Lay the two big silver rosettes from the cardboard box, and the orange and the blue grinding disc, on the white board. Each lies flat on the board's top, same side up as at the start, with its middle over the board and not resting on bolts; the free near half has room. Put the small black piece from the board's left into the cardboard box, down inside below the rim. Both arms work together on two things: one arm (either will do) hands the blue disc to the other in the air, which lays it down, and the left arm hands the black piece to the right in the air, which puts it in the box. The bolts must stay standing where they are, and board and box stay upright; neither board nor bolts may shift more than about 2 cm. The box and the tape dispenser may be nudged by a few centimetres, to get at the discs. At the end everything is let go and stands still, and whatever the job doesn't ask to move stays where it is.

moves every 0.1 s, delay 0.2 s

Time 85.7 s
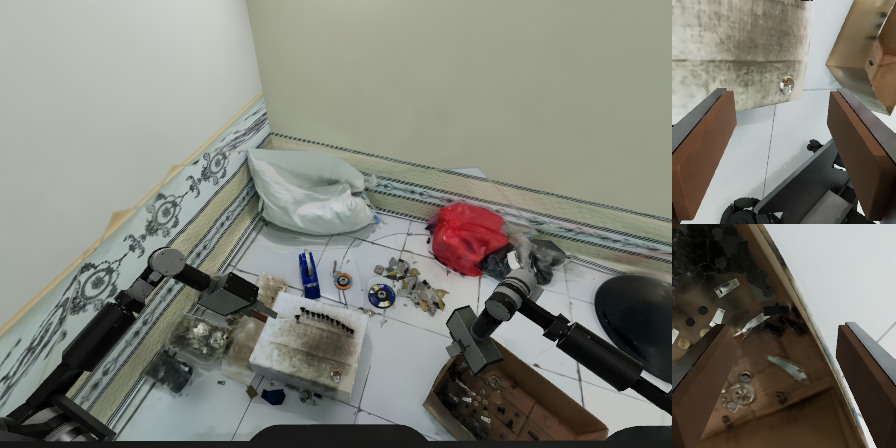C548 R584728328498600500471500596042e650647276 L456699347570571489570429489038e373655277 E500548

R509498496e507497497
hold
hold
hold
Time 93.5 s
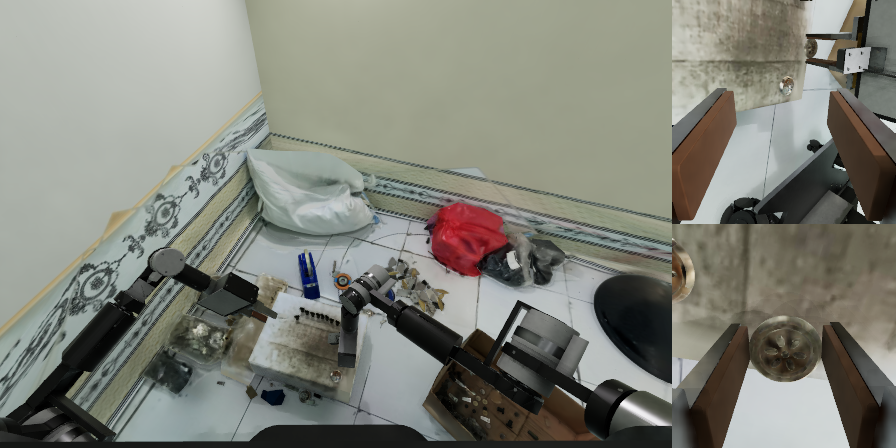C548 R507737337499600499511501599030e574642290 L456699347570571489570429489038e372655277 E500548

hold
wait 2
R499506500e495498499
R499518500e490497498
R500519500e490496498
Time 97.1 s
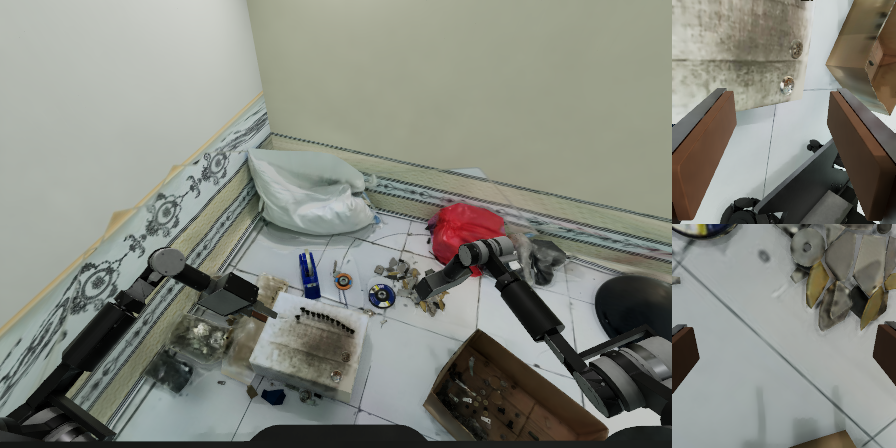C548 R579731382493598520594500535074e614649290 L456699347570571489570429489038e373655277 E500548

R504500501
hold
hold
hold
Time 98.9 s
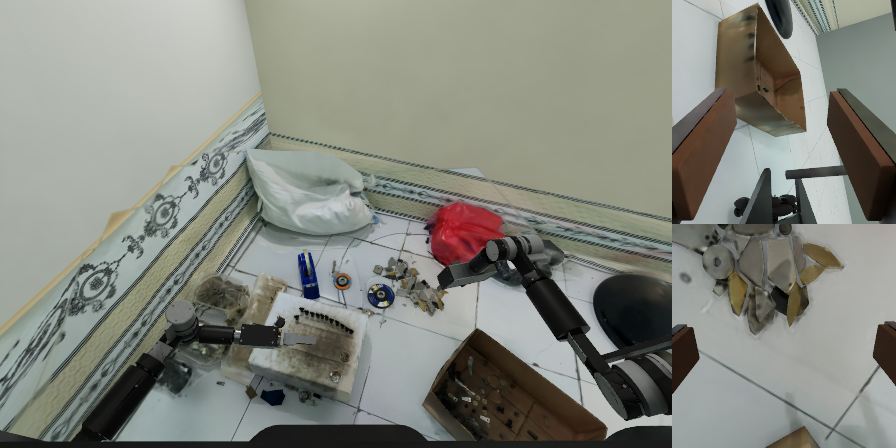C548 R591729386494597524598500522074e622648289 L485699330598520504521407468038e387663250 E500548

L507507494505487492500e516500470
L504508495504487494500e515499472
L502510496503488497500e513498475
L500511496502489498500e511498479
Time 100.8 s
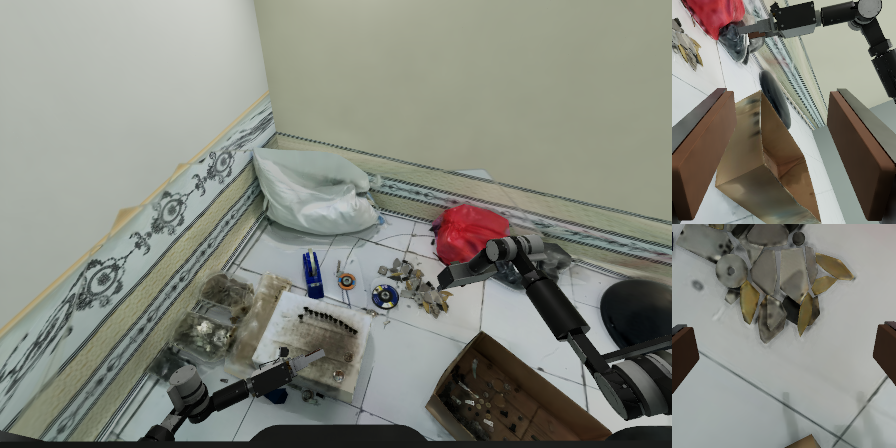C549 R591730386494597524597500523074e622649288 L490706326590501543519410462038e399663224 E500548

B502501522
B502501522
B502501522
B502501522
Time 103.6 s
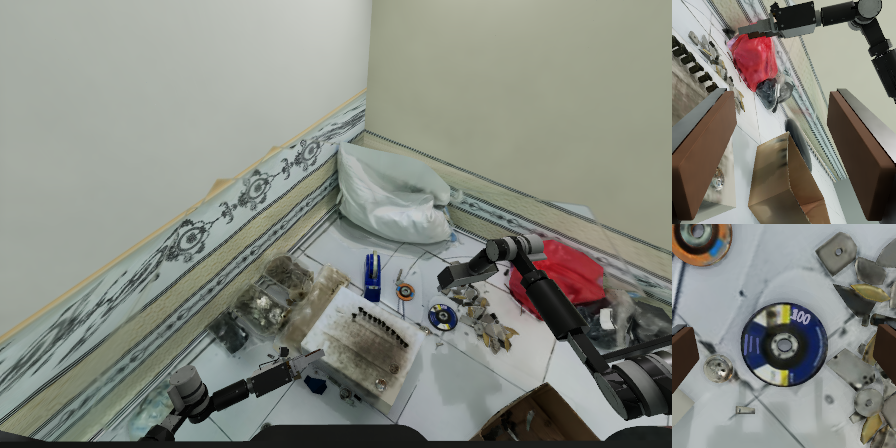C548 R590729385494597524597500523074e621647288 L488705325590501543519410462038e398662223 E500548

B503500522
B502500522
B502501522
B502501522
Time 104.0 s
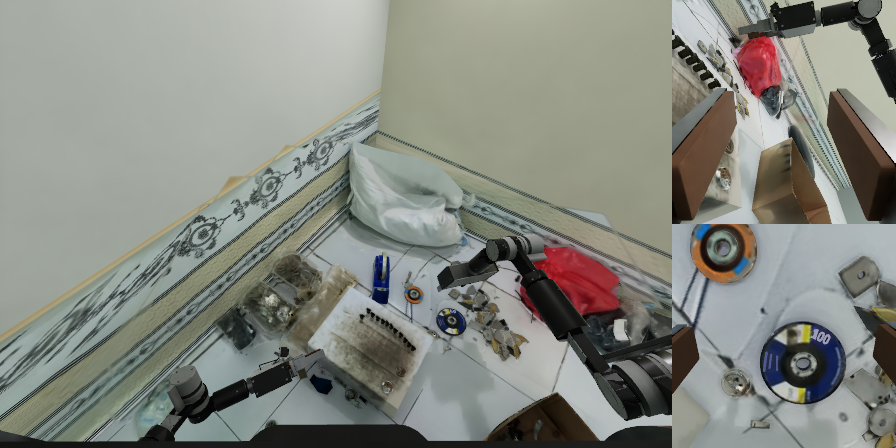C548 R594726384494597524597500523074e625645287 L492703323590501543519410462038e403660221 E500548

B502501522
B502501522
B503501521
B503501522
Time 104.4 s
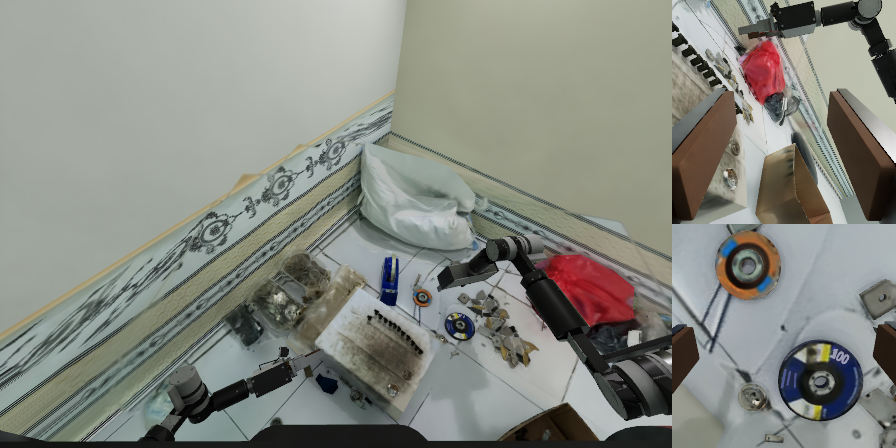C548 R588730385494597524597500524074e620649288 L487707323590501544520410462038e398664221 E500548

B503501522
B502500522
B502500516
B502500510
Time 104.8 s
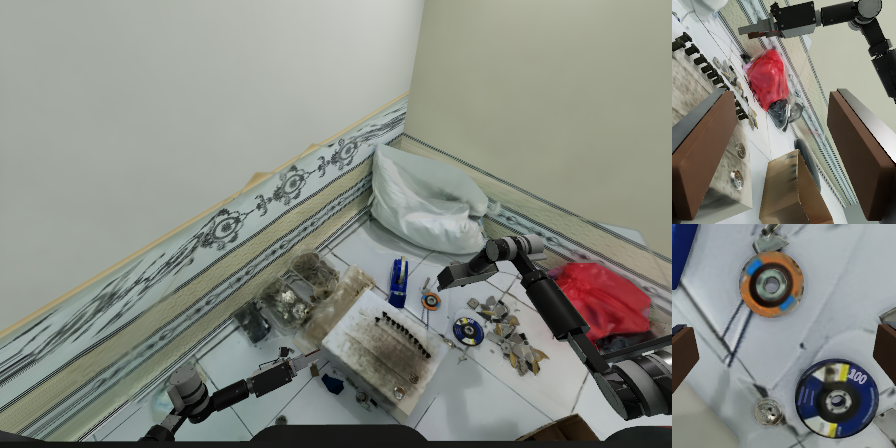C548 R590728387494597524597500524074e622647289 L489704325590501544520410462038e400661223 E500548

B502500506
hold
hold
hold
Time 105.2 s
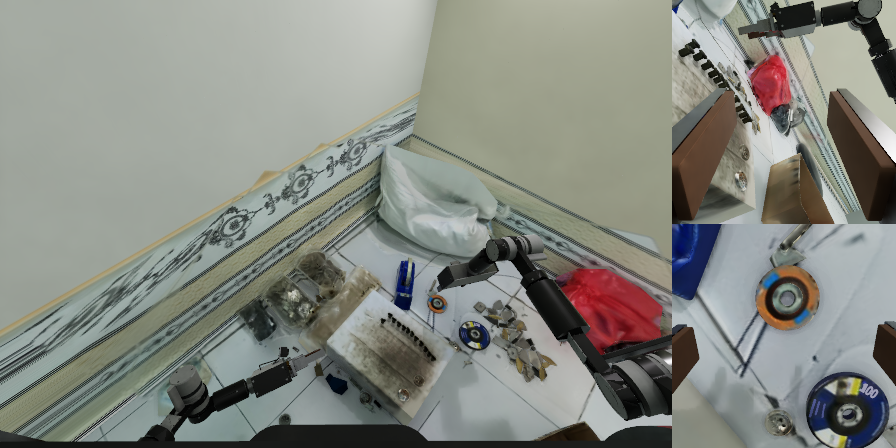C548 R591728386494597524597500523074e622647289 L490704325590501544520410462038e400661223 E500548

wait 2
R500506500498500499500
R500512500496500499500
R500512501496499499500
R500512502496499499500
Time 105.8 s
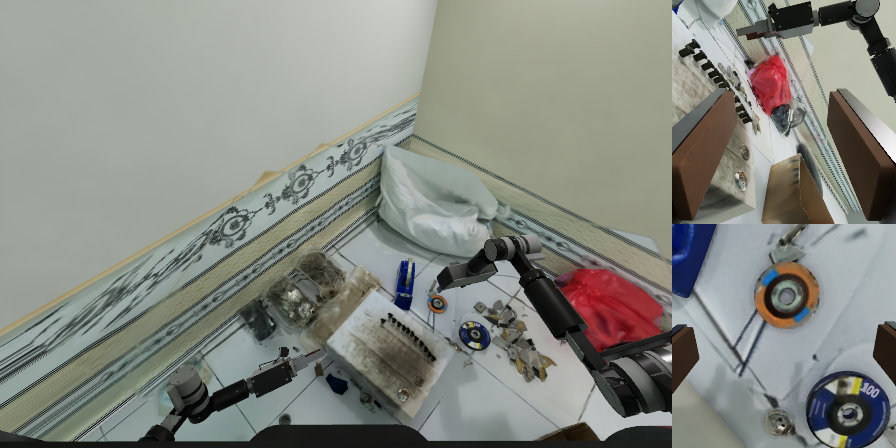C548 R591730386495598521597500523074e621646290 L490704325590501544520410462038e400661223 E500548

R500513502495500499500
R499512501495500499500
R499512502496500499500
R500508501
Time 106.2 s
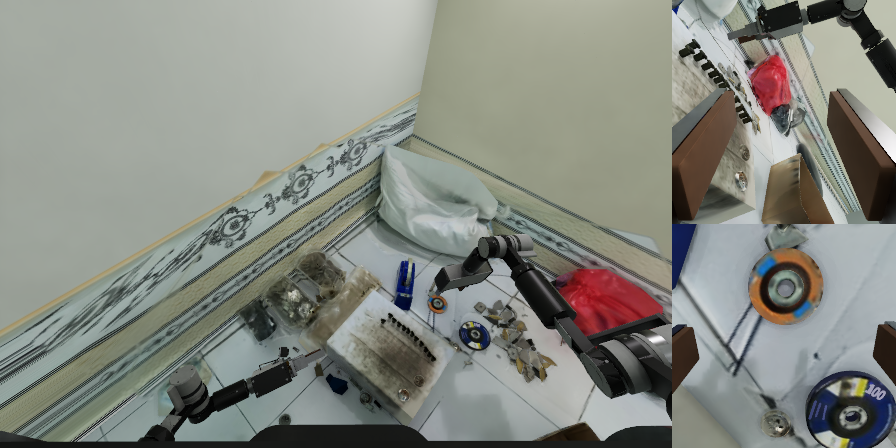C548 R591736386496599514597500524074e617642297 L490704325590501544520410462038e400661223 E500548

R499507501497500499500
R500512501496500499500
R499511502496500499500
R499512501495500499500
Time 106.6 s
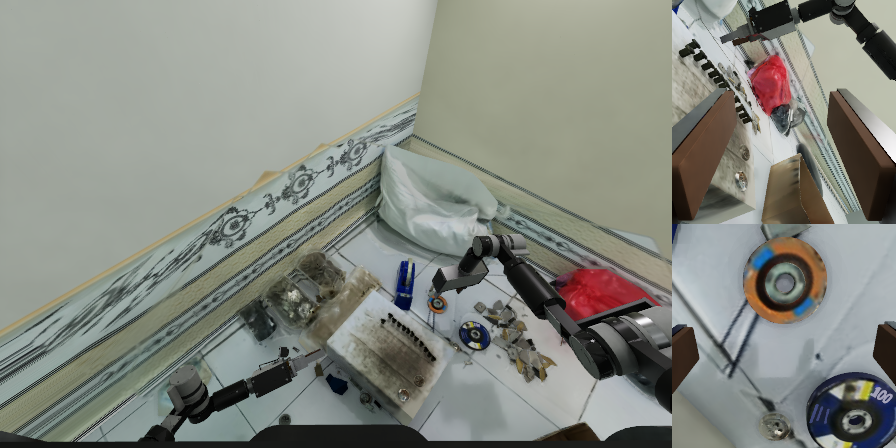C548 R591740386498599510597500524074e613638302 L490704325590501544520410462038e400661223 E500548

R499512502496500499500
R499511502496500499500
R498509502495500499500
R500510502497500499500 L500503499
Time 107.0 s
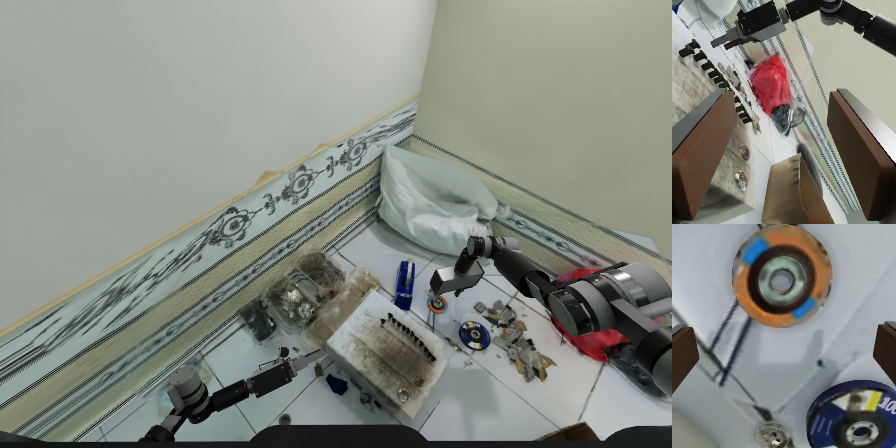C548 R591747387499600503597500524074e602625315 L490704325590501544520410462038e400662223 E500548

R501510502496500499500
R500512502496500499500e499522503 L500496500
R500513502497500499500 L500493500
R500512502497500499500 L500491500
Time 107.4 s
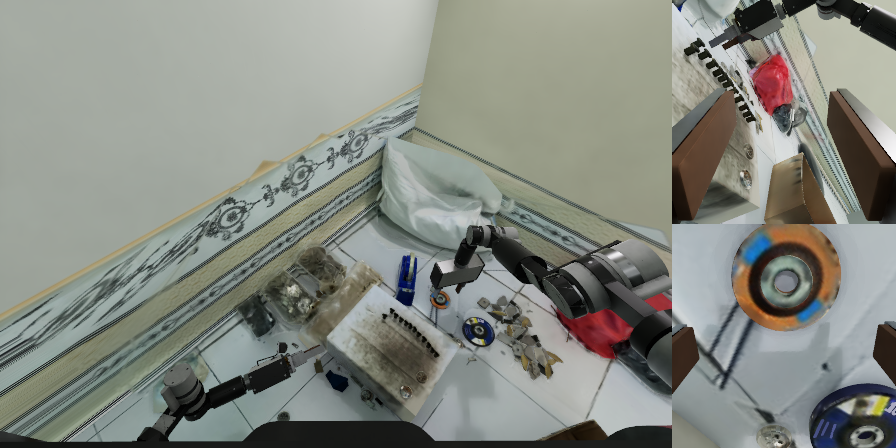C548 R591743387501600498597500524074e599621319 L490700324590501544520410462038e398664219 E500548

R500510502497500499500 L500489500
R500509502497500499500 L500489499
R500509502497500500500e500521502 L499489500
R500508502e501519501 L499488500
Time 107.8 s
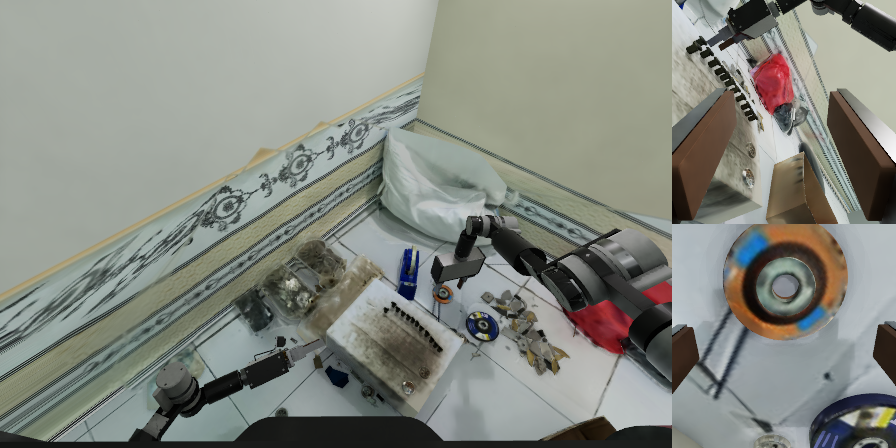C548 R594735386502600493597500523074e600616320 L492689325591501542519410462038e396662218 E500548

R502507501499500499500 L500488500
R501505500498500499500 L500486500e494517495
R500506502498500499500 L499490500
R501507500e492504505 L499491500
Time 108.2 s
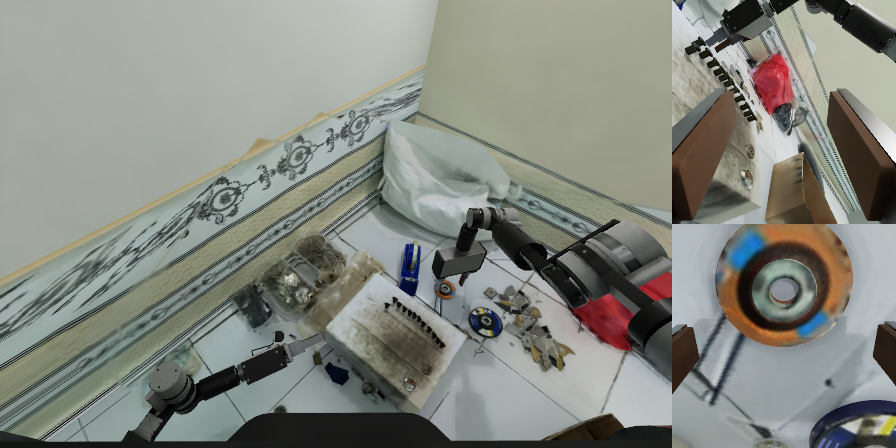C548 R591733387502599490597500524074e597617321 L489683325590501543519410462038e393664216 E500548

R499505501e491498503 L500493500
R497503500499500501500e493506502 L500490501
R500503500e494508501 L500491500
R503504501499500499500 L500496500
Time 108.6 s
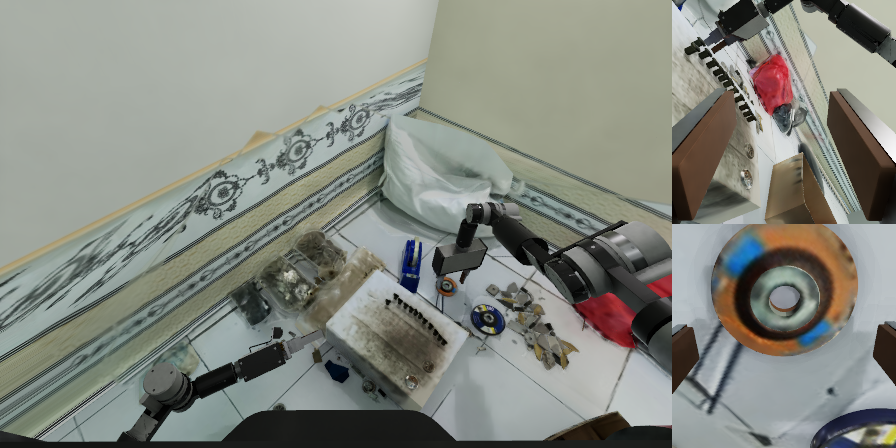C548 R591728389503599489597500523074e598614324 L489676327590501543519410462038e392662217 E500548

R500503501 L499495500
R500504501502500500500 L499497500
R500502499505500501500 L500495500
R500500498506500502500 L500494500
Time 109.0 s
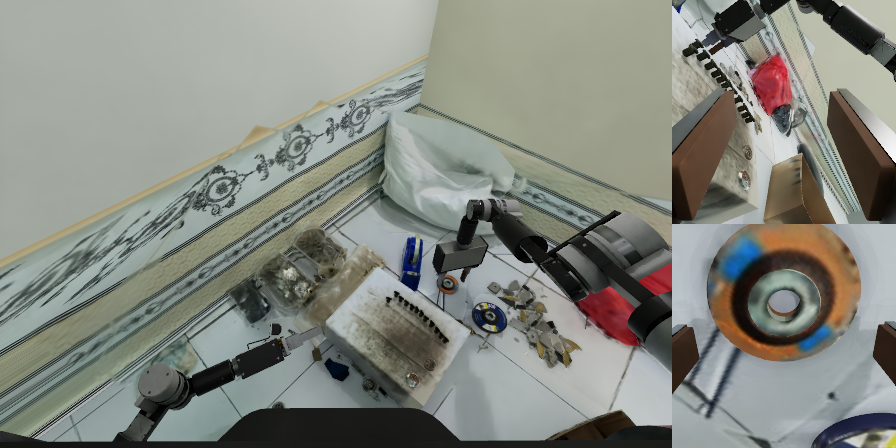C548 R590727391503599488597500524074e597614324 L488672328590501543519410462038e391662217 E500548

R505506495506500501500
R504504497503500500500
R502502498504500501500
R500501499506500502500
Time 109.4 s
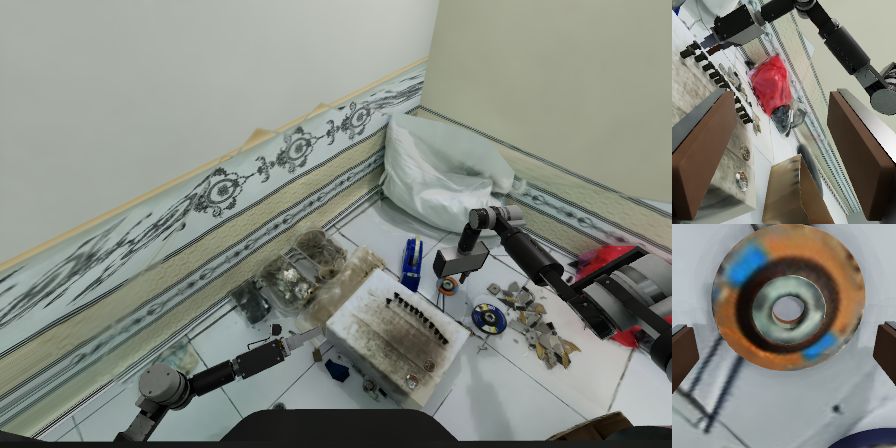C549 R589732381501600496597500523074e609631306 L486676320591501542519410462038e388665210 E500548

R502503498505500501500
R501503498505500501500
R501502498504500501500
R501501498
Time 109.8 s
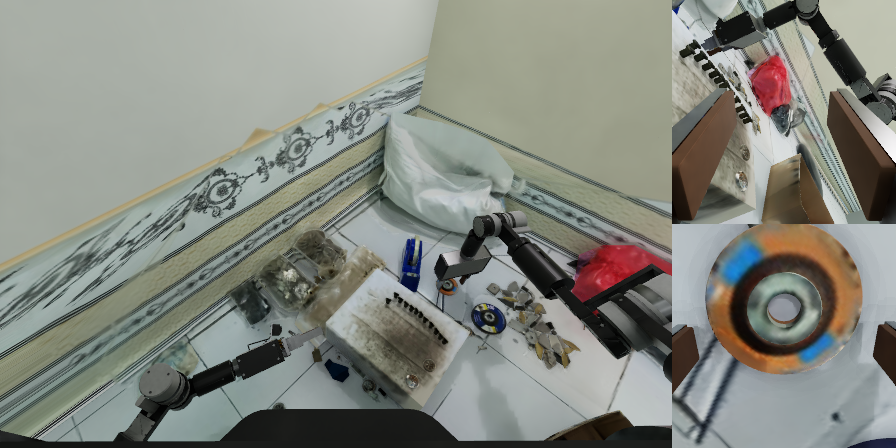C549 R589733381499600504597500523074e615637301 L486676320591501542519410462038e388665210 E500548

hold
hold
hold
R500503499
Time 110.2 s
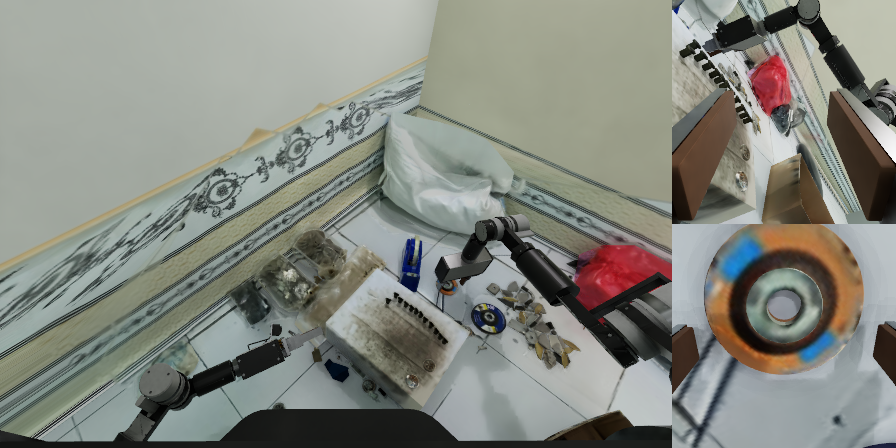C549 R589733381499600507597500523074e618639298 L486676320591501542519410462038e388665210 E500548

R500505498
R500505498
R500505499
R500504500
R500504500
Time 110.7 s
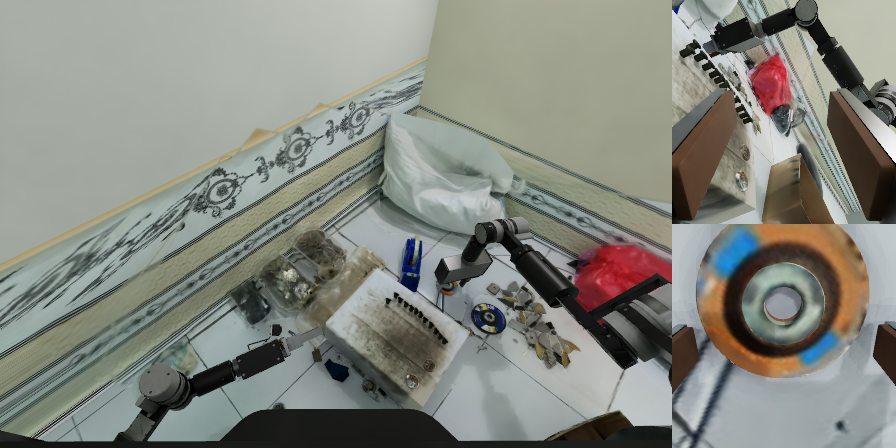C549 R589735380499600507597500523074e617639298 L486676320591501542519410462038e388665210 E500548

R500503500
R499502501
R499501503
R499500503
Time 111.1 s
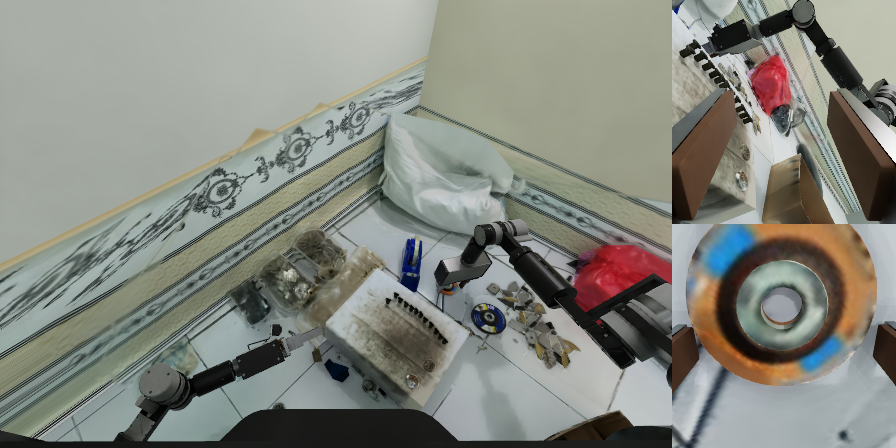C549 R589737380499600507597500523074e616639298 L486676320591501542519410462038e388665210 E500548

R499500502
R499501502
R499501502
R499500502
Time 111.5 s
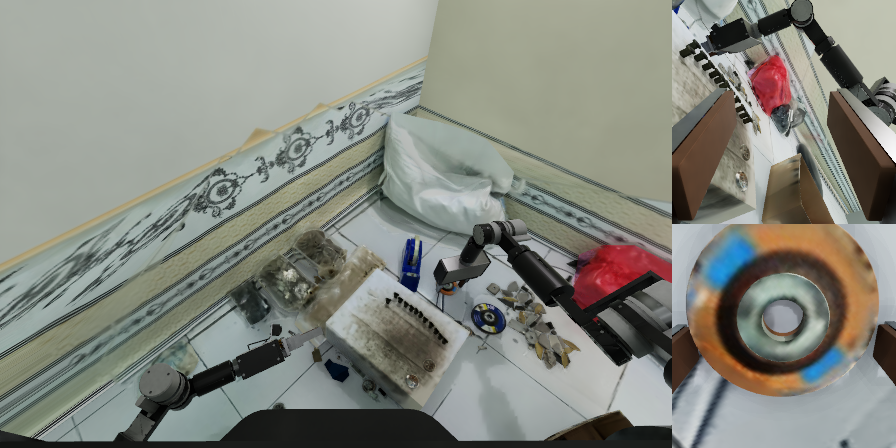C549 R589737381499600507597500523074e615638299 L486676320591501542519410462038e388665210 E500548

R499499502
R499499503
R500499503
R499499502
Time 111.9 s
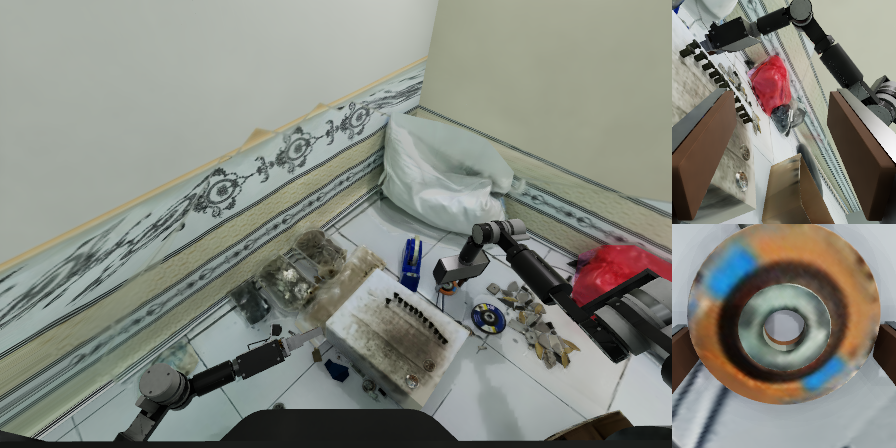C549 R588737382499600507597500523074e614638300 L486676320591501542519410462038e388665210 E500548

R499500502
R499500503
R499499503
hold
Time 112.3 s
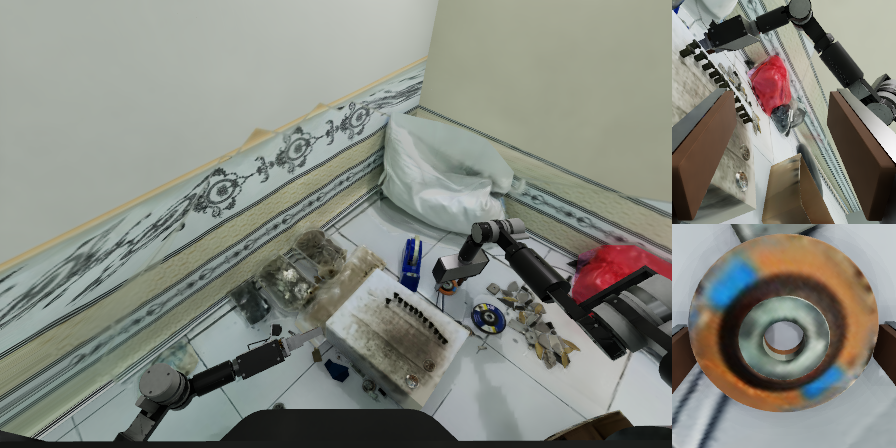C549 R588738383499600507597500523074e613637301 L486676320591501542519410462038e388665210 E500548

hold
hold
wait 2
R500500500500500500460
R500500500500500500460
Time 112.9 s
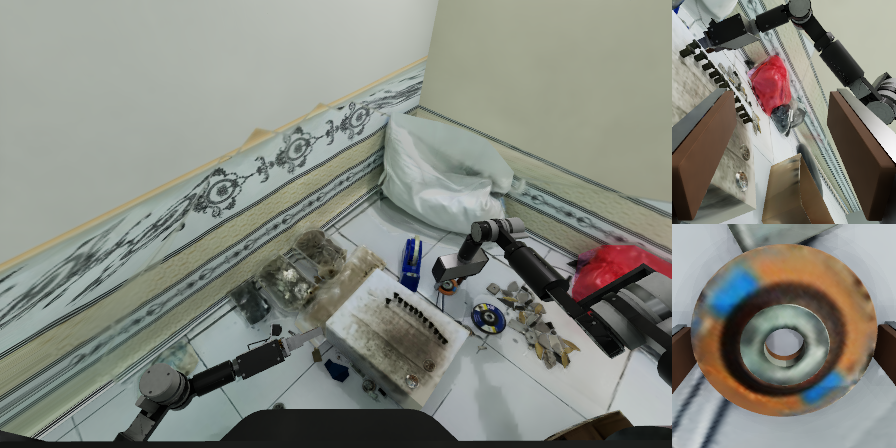C549 R588737384499600507597500523074e612636302 L486676320591501542519410462038e388665210 E500548

R500500500500500500460
R500500500500500500460
R500500500500500500460
hold
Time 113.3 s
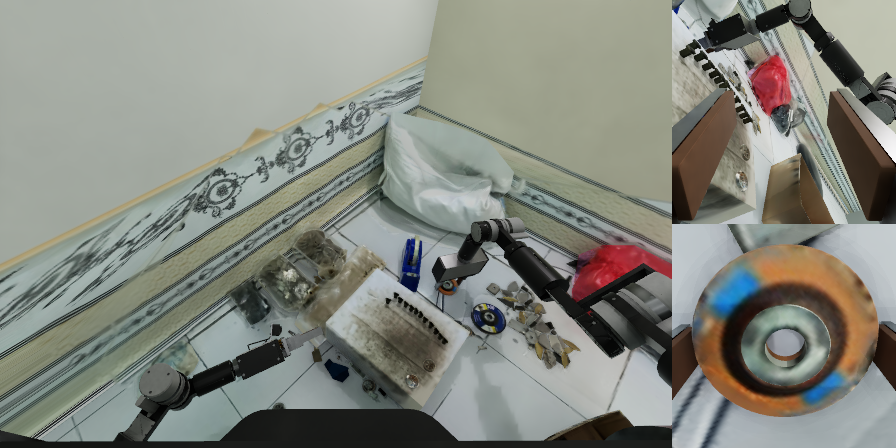C549 R588737384499600507597500523071e612636302 L486676320591501542519410462038e388665210 E500548

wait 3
R498496500e502500500
R493485501500500502490e505500500
R487471502500499503490e509499500
R482459500499498503490e512498500
R481449497500497503490e514497500
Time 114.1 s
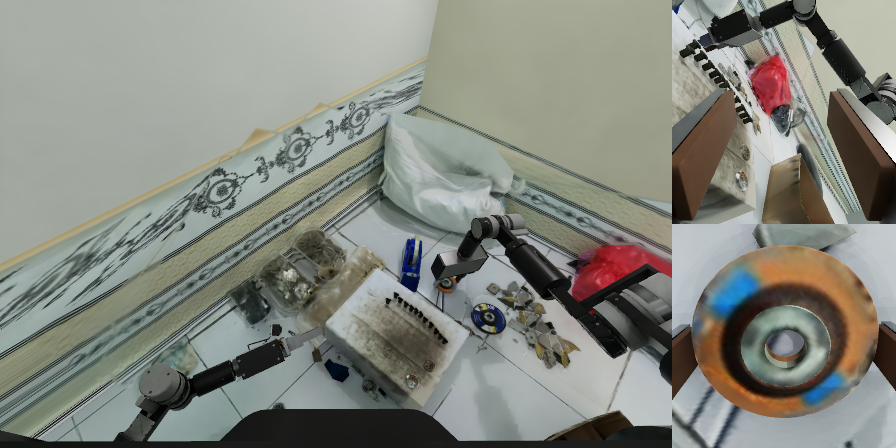C549 R586734384497600507597501523071e613636302 L486676320591501542519410462038e388665210 E500548

R483443492500496503490e517498499
R487441485500495501490e518497499
R491440481501495500490e518497499
R496444477501495499490e517497498
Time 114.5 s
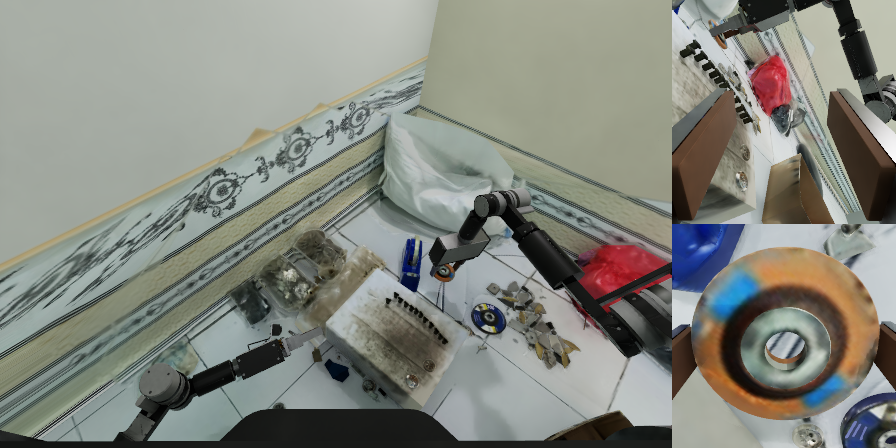C549 R577709380493600505595506529071e620635301 L486676320591501542519410462038e388665210 E500548

R500452476501496498490e515497499
R503462478501497497490e513497499
R504472482501497498490e509498499
R503483489e506499499
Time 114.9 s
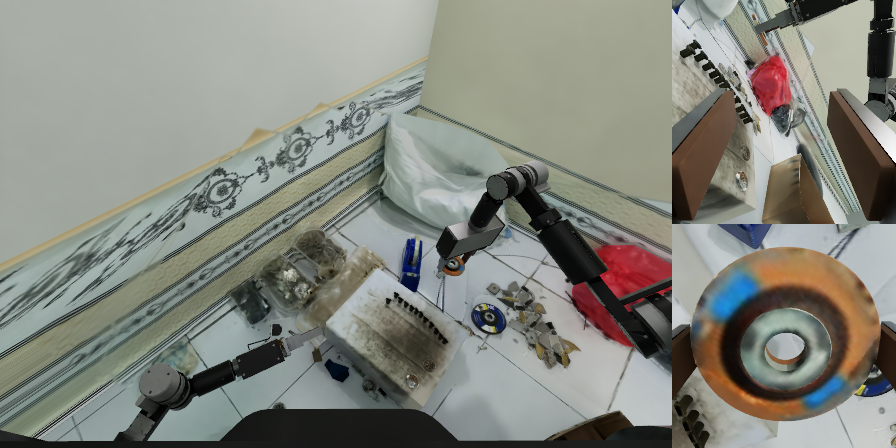C549 R576686369495600505593503536071e627634301 L486676320591501542519410462038e388665210 E500548

R501494496e502499500
R500500500
hold
hold
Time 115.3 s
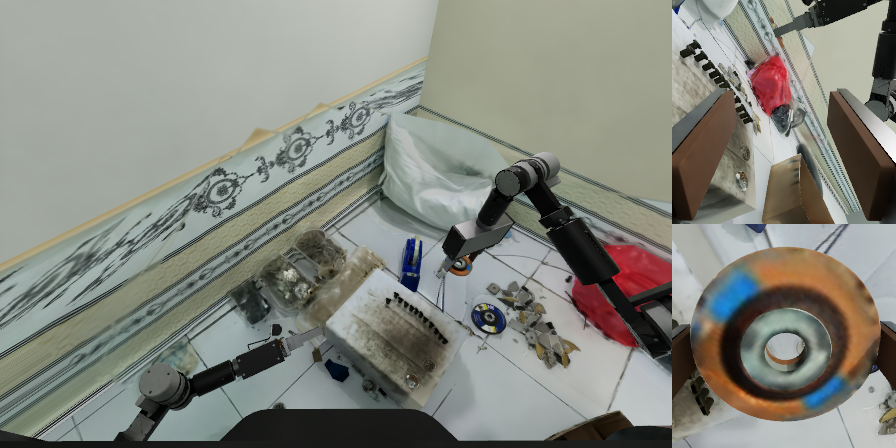C549 R577680366496600505592502538071e629635299 L486676320591501542519410462038e388665210 E500548

hold
R474521477500494497490e488513491
R416562418500480495490e462540467
R434546434500484498490e472531473
R425540414499482502490e468531465
R414539399500479503490e463534458
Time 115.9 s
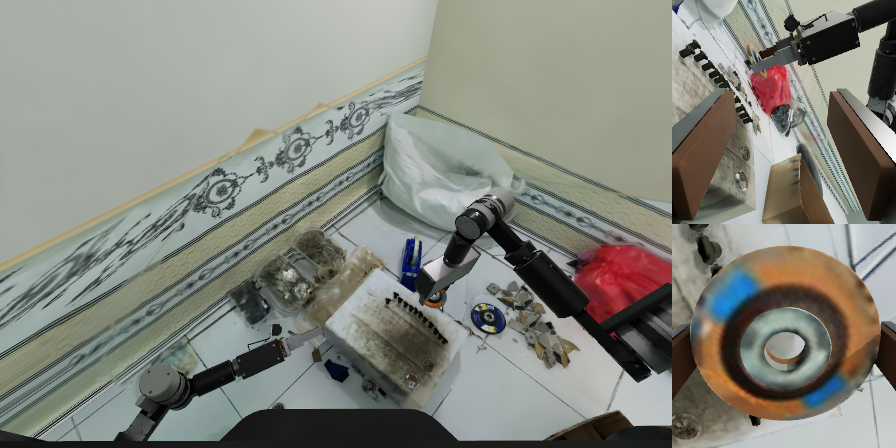C549 R557695348499600506585498552071e620643292 L486676320591501542519410462038e388665210 E500548

R458516446500490502490e481516478
R493502490
hold
hold
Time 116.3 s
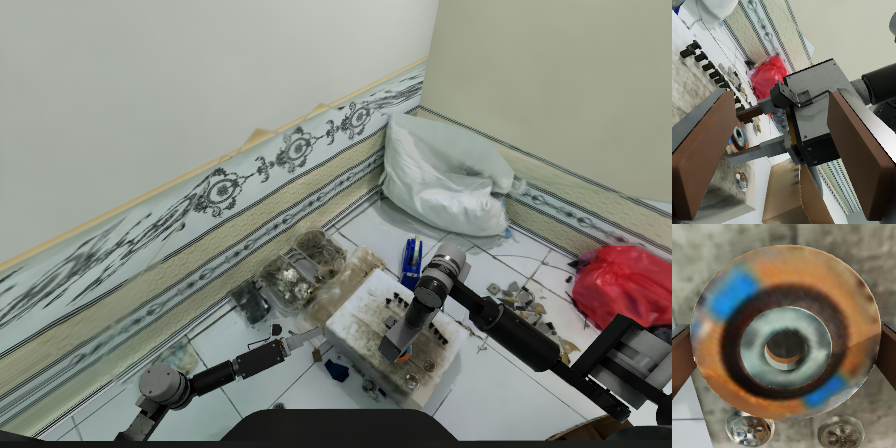C549 R534706320495600505573500568071e611653281 L486676320591501542519410462038e388665210 E500548

hold
R500506500e501501498
R500518500e502503494
R501520499e502504494
R501509499e501502497
hold
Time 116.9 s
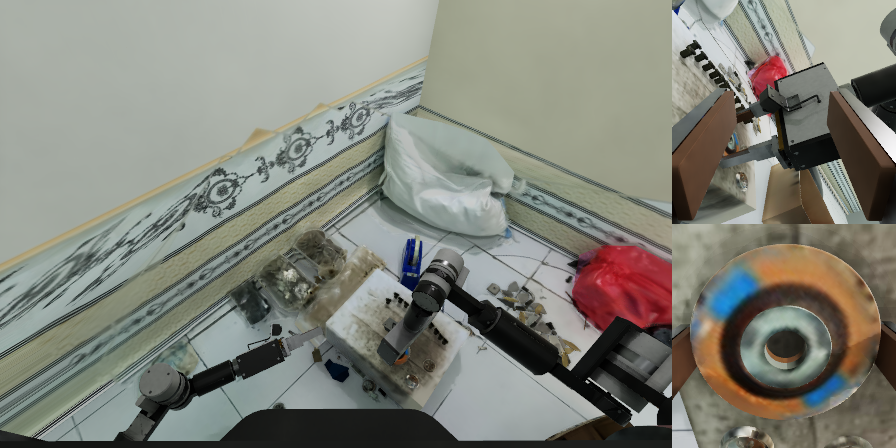C549 R534709320495600506574500568071e611653281 L486676320591501542519410462038e388665210 E500548

hold
hold
hold
R500500500500500500514
R500499500
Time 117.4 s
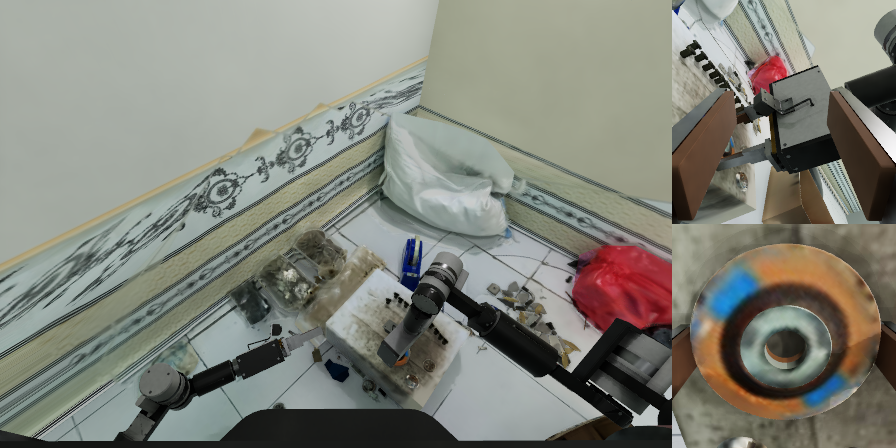C549 R534712320495600506573500568071e611654280 L486676320591501542519410462038e388665210 E500548

R500497500
R500496500
R500491500
R500487500
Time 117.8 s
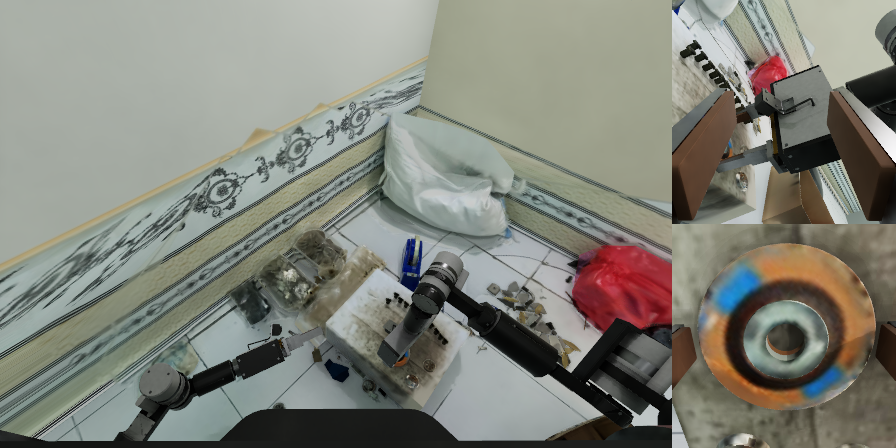C549 R534711320495600505573500568076e611654280 L486676320591501542519410462038e388665210 E500548

R500487501
R500487501
R499486501
R499486501
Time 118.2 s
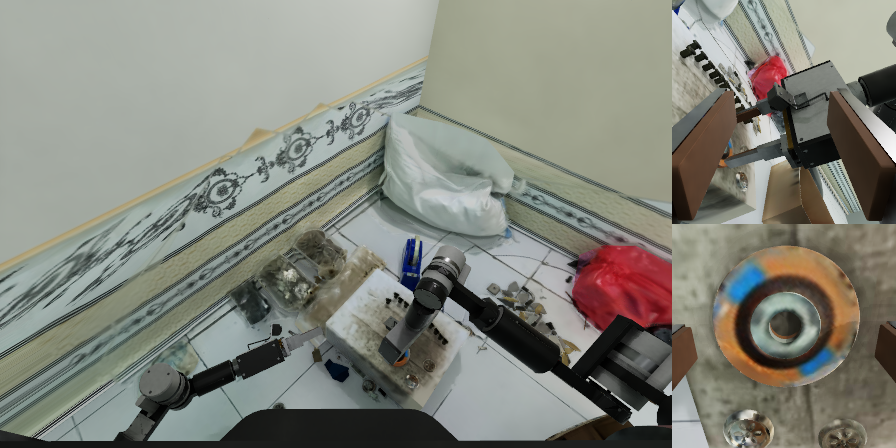C549 R534706320495600505573500568075e611653281 L486676320591501542519410462038e388665210 E500548

R500488500
R500494500
hold
hold
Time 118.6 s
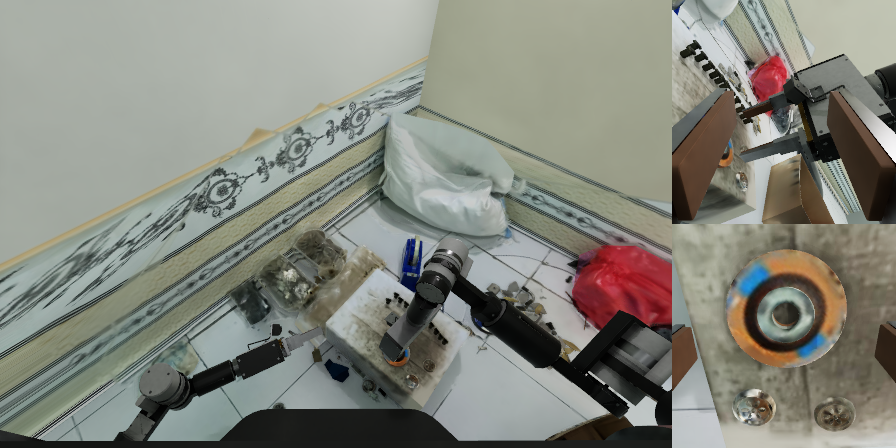C549 R534701320495600505573500568075e611652283 L486676320591501542519410462038e388665210 E500548

hold
R503499503500501501500e503501499
R513499510500505503500e510504492
R528500518500509505500e520508483
R544501525501513507500e529510476
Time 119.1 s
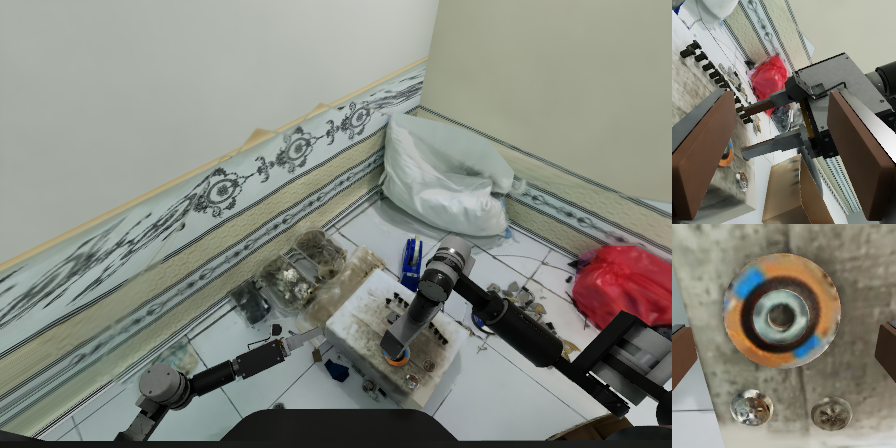C549 R535700321494600506575501566075e612652282 L486676320591501542519410462038e388665210 E500548

R561501531502516506500e536509470
R577500532504518505500e539507467
R591498531506519503500e542505463
R599496526506518500500e540502464
